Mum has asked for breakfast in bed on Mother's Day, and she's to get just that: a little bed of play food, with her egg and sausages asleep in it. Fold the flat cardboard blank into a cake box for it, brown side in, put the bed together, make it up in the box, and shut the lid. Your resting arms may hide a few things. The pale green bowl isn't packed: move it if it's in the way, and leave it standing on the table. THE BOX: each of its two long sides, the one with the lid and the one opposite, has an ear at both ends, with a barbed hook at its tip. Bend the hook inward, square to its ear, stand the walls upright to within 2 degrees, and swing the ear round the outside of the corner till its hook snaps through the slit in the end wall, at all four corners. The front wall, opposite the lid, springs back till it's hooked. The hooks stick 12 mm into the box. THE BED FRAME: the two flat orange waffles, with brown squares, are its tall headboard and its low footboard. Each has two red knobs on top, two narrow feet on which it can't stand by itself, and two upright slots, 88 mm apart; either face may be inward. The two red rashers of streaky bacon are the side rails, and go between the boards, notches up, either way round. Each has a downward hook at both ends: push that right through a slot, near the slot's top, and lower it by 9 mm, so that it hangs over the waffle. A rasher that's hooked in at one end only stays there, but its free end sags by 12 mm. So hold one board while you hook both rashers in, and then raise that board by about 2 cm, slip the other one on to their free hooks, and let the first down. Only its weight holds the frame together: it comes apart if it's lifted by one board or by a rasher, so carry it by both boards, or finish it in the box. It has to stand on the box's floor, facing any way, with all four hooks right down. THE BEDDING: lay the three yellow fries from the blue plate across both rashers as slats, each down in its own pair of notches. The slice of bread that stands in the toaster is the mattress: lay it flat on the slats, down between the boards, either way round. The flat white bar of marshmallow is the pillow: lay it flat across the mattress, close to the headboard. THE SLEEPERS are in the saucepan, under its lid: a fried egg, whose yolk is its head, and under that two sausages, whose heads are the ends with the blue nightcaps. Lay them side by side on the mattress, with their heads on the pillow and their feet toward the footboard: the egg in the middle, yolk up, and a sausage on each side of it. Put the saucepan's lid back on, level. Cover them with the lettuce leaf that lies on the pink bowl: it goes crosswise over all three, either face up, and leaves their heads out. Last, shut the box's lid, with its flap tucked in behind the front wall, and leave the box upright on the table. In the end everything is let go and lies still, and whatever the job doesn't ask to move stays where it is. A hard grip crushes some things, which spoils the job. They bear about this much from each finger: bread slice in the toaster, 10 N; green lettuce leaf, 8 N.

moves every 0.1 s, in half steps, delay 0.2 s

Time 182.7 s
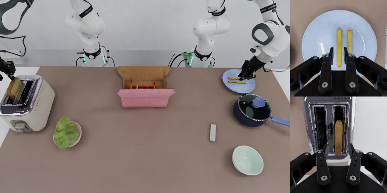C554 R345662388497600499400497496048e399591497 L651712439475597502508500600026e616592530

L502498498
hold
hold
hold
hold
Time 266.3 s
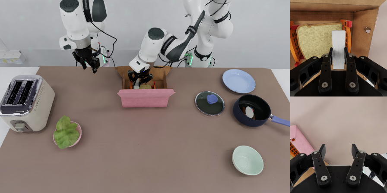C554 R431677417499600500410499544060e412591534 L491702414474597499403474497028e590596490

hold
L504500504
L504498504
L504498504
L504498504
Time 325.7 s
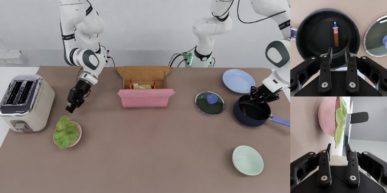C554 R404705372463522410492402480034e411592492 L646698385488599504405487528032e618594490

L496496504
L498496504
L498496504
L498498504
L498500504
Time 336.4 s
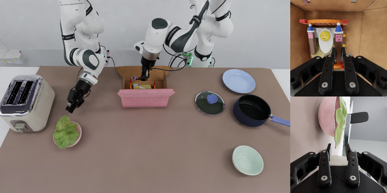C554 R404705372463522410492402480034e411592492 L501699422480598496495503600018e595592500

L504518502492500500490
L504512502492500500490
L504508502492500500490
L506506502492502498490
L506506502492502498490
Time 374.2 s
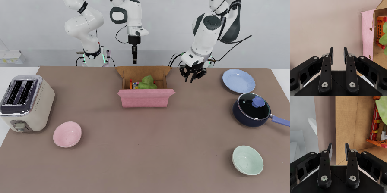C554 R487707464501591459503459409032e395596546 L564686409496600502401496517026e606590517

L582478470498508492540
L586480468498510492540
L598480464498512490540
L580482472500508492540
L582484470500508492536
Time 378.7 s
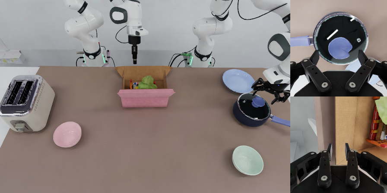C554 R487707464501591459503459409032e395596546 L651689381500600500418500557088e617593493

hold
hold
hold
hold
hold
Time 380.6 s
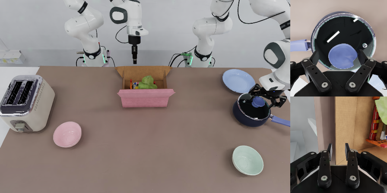C554 R487707464501591459503459409032e395596546 L651698381501600500418500557088e617594489

L496496504500498502460
L498496502500498502460
L500500500500498502460
L500500498500498500460
L500500498500498500460
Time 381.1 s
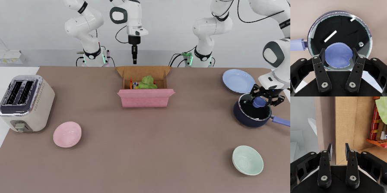C554 R487707464501591459503459409032e395596546 L651697382500600500418500557062e617593490

hold
hold
hold
hold
L500500498500500500519
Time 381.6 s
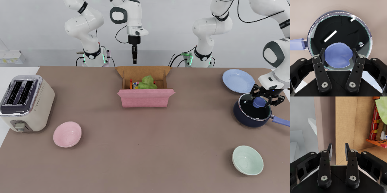C554 R487707464501591459503459409032e395596546 L651697382500600500417500556062e617593490

L500500498500500500519
L500500498500500500519
L500500498500500500513
hold
hold
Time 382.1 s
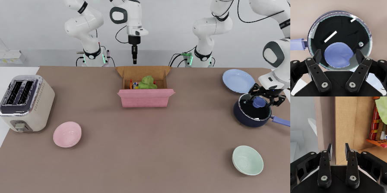C554 R487707464501591459503459409032e395596546 L651697382500600500417500556080e617593490

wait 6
L500470498
L500442498
L470418510500492500500
L438404524500484500500
L412424534502482500500
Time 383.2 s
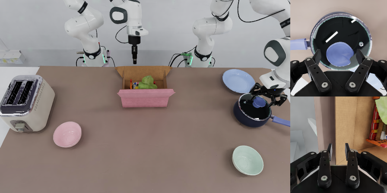C554 R487707464501591459503459409032e395596546 L650693380500600499417501555081e616593492

L400448540502484500500
L402472544504486500500
L432494542506490498500
L434502544506490498500
L430504544506490498500
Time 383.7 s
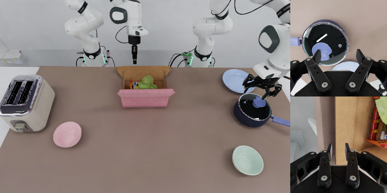C554 R487707464501591459503459409032e395596546 L633681383499600498411500546081e614591500

L418504548506488498500
L434502542504492498500
L430500546504492498500
L428500548504490498500
L418502550504488500500
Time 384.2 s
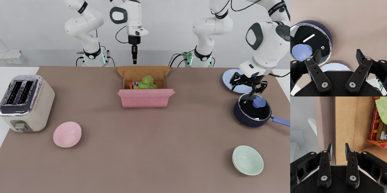C554 R487707464501591459503459409032e395596546 L620682387499600500408500540081e612590505

L434502544504490500500
L430502546504490500460
L426504548504490500460
L416504552504490500460
L432504546502492500463
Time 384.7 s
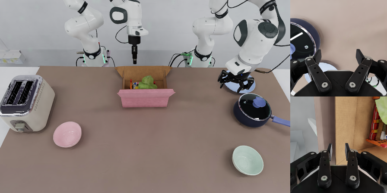C554 R487707464501591459503459409032e395596546 L607682391500600501406500534072e610590508

L432504548502492500478
L430504548502490500488
L420504550502488500500
L434504544502490500500
L432504546502490500500
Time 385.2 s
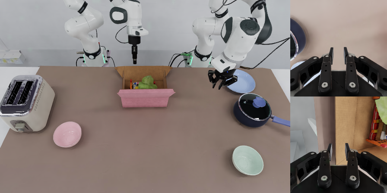C554 R487707464501591459503459409032e395596546 L593682397500600501404499529027e608590512

L430506546500490500500
L422506550500488500500
L438506544500492500500
L436506544500492500500
L434506544498490502500
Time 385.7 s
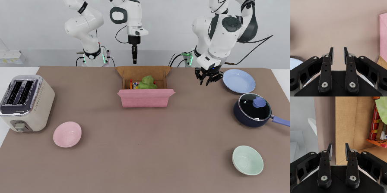C554 R487707464501591459503459409032e395596546 L577683403500600502402499522027e607590515

L424508546498488502500
L440508540498490500500
L438508540498490500500
L434510542498490500500
L424510546498488502500
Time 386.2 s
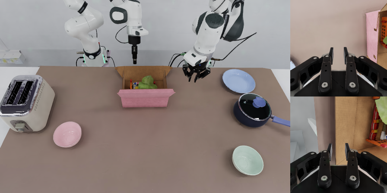C554 R487707464501591459503459409032e395596546 L564684409499600502401499516027e605590517

L440510540498490500500
L438512540496490500500
L436514542496488500500
L430518544496488502500
L442516540498490502500
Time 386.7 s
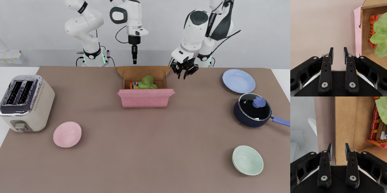C554 R487707464501591459503459409032e395596546 L551685415499600502400499510027e604590518

L454522534498490500500
L464526526500490500500
L468530522500490500500
L472530520500492500500
L474530516500494502500
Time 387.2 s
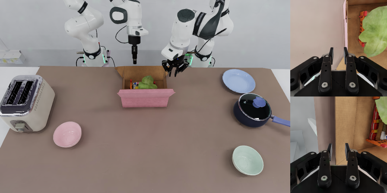C554 R487707464501591459503459409032e395596546 L540688421499600500400499502027e603590519

L476528514
L478526512502496502500
L480524512502496500500
L478524510
L478524510502496500500
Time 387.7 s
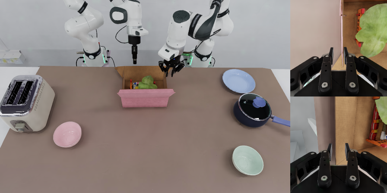C554 R487707464501591459503459409032e395596546 L537691423499600499400499499027e602590519

L482520508
L488516506
L492514504
L494512502
L494512502
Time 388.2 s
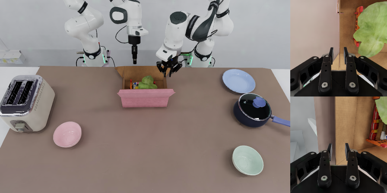C554 R487707464501591459503459409032e395596546 L535692424499600500400499497027e602590518

L494512502
L494510504
L496508502
L498504502
hold
hold
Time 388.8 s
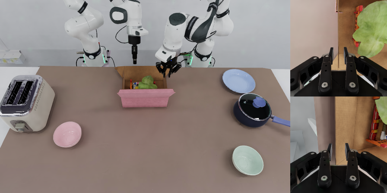C554 R487707464501591459503459409032e395596546 L534694424499600500400499497027e602590517

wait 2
R500514494 L502518498
R500528488 L500540496
R500540482 L500558496
R500550476 L500570494
R504556474 L500552494
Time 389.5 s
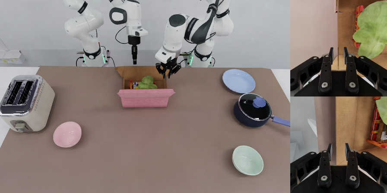C554 R487708464502591458504458409032e396596546 L534696424498600500400498497027e601590516

R508562476506504502500 L502530492
R512552486508504502500 L504510492
R514540492510504502500 L506500492
R516528498508502502500 L506496492496500496474
R516520498508502502500 L506496492496500496474
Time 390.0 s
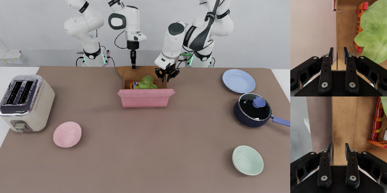C554 R485715460501590456503456410032e402595545 L533704425497600501400497497027e600590512

R516514498506502500500 L506496492498500496475
R516514498506502500500 L504496494498502498490
R516514498506502502500 L504496496
R512514500506502502500 L504496496
R510514502506500502500 L502496496
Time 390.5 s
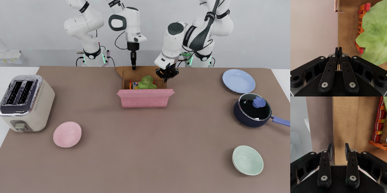C554 R486716459502590457503457410032e404594543 L533704424498600500400498497004e600590512

R504510502 L502496496
R500504502 L502496496
L502496498
R496494500 L500496498
R496480484504500500500
